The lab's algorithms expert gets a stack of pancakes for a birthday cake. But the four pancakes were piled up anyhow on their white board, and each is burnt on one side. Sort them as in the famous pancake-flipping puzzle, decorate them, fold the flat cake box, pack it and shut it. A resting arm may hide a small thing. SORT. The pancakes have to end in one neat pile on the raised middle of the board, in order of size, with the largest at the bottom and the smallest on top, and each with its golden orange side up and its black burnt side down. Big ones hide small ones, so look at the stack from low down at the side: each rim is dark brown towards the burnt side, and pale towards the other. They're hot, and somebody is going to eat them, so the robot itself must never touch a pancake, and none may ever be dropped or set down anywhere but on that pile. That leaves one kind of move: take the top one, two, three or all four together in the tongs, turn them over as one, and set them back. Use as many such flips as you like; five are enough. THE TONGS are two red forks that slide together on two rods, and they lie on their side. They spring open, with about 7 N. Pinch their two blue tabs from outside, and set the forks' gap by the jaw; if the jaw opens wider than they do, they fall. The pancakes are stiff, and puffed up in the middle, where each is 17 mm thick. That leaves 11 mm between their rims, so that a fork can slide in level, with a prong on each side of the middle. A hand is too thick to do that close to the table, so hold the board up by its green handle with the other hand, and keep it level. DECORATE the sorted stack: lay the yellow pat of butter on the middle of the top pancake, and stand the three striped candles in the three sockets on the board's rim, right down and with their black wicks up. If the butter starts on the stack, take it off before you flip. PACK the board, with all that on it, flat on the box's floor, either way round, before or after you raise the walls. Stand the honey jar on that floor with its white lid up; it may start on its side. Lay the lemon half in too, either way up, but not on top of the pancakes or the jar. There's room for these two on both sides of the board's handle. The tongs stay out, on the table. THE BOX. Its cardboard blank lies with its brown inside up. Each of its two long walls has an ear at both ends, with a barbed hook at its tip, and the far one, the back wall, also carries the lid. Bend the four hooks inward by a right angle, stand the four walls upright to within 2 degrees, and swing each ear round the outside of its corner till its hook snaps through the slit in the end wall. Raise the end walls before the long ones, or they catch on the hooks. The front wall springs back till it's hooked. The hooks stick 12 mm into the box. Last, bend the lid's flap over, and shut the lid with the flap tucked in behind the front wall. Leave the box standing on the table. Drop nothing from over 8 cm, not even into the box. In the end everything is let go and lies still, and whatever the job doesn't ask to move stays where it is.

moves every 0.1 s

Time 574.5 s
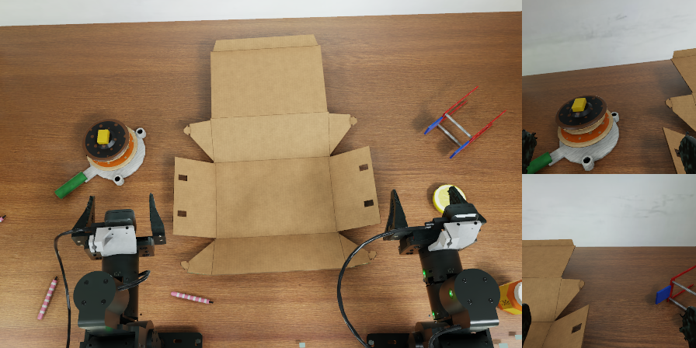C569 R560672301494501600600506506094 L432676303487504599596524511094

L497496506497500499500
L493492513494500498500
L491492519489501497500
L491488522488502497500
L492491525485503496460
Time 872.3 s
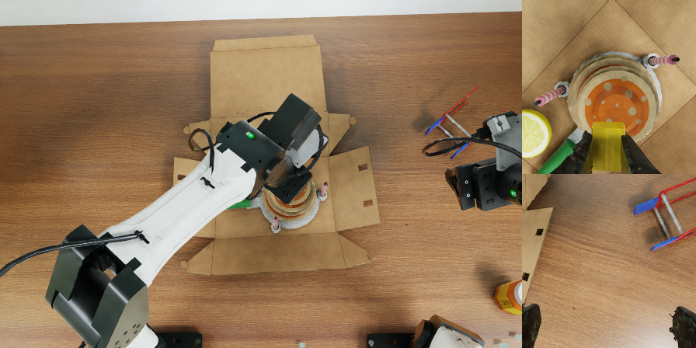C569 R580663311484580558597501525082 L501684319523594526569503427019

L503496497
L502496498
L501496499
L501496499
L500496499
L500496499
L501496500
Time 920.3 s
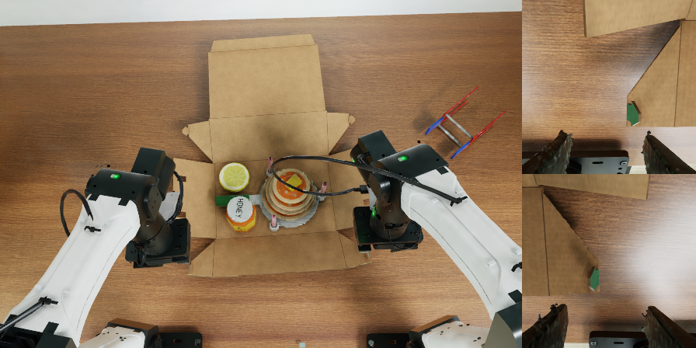C569 R544689289501599485600499502048 L451694282510598484599490503048

R494509488496511523500 L509501494498492486500
R492507489496508519500 L510498496499493491500
R490504490497506515500 L508497498499493494500
R489501491498504511500 L506496500499492497500
R491499494498504507500 L506497501499492497500
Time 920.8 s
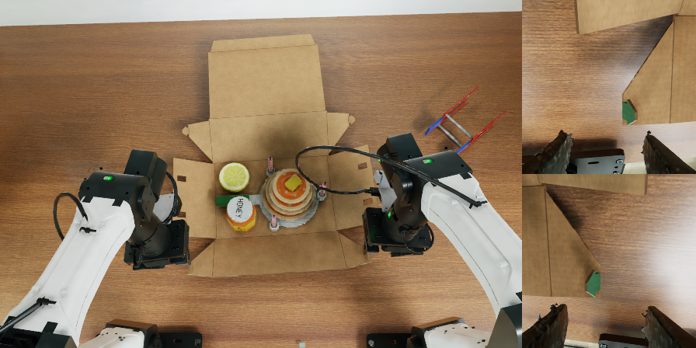C569 R546691288487598483599512497048 L451695281515598484599485503048

R494498497499504505500 L505497501499492497500
R496498501499504504500 L505497501499492497500
R495498501499504504500 L505496501499492497500
R495498501499504504500 L505497501499492497500
R495498501499504504500 L505497501499492497500
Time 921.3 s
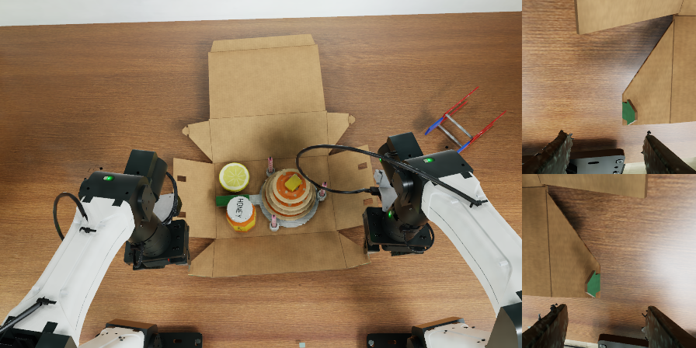C569 R546691288487598484599513497048 L451695281515598484599485503048

R495498500499505504500 L505497501499492497500
R494498500499505504500 L505497501499492497500
R494498500499505504500 L505497501499492497500
R494498500499505504500 L505497501499492497500
R494498500499505504500 L504497501499494497500
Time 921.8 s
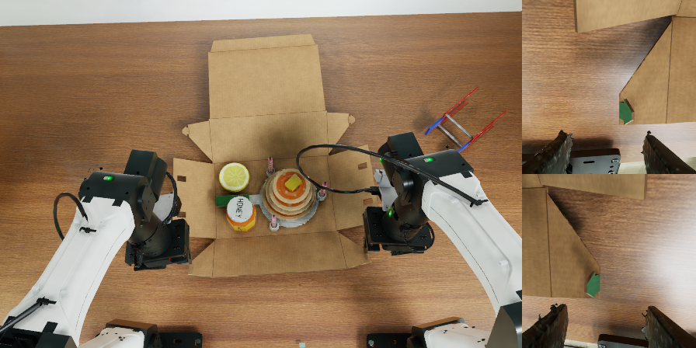C569 R546691289487598484599513497048 L452694281517597484599484506048

R494498500499505504500 L503497501500496497500
R494498500499504504500 L503497501500497498500
R495498499499503503500 L502498501500497498500
R496499500500502502500 L501498502500497499500
R497499500 L501498501
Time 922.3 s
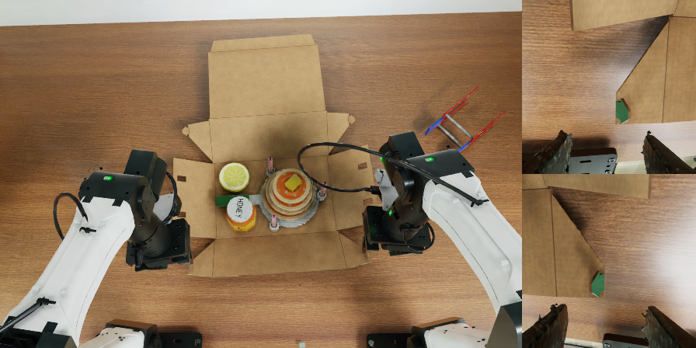C569 R545691289485597483599514495048 L452694281518597483598484507048

R497499500 L501498501
R497499499 L501498501
R497499500 L501498501
R497499500 L501498501
R497499500 L501498502
